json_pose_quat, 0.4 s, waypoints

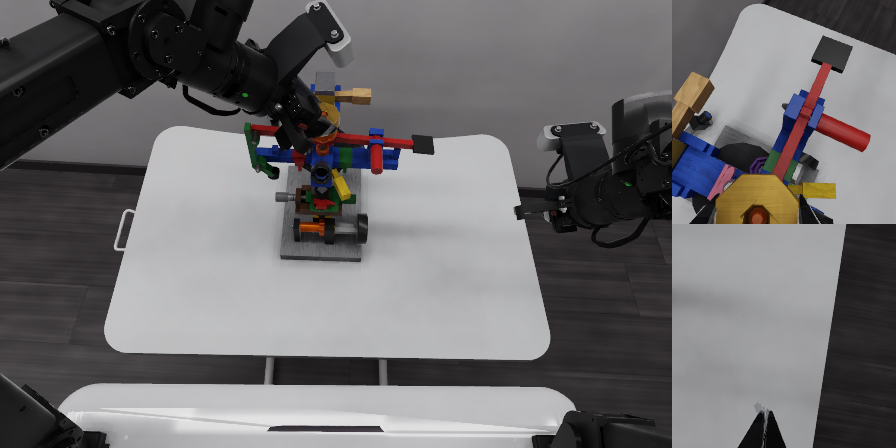R 305 -308 190, 38 5 -92, 14 -99 0, 0. L 368 7 302, 28 -65 -71, -91 -41 2, 38. Camera 0 -1 700, 48 -2 -88, 1 -100 3
{"right": {"position": [0.305, -0.308, 0.190], "rotation": [0.012, -0.978, -0.071, -0.197], "gripper": 0.000}, "left": {"position": [0.368, 0.007, 0.302], "rotation": [0.215, 0.777, -0.500, 0.315], "gripper": 0.038}}

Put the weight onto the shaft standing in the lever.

{"left": {"position": [0.368, 0.008, 0.290], "rotation": [0.215, 0.777, -0.500, 0.316], "gripper": 0.000}}
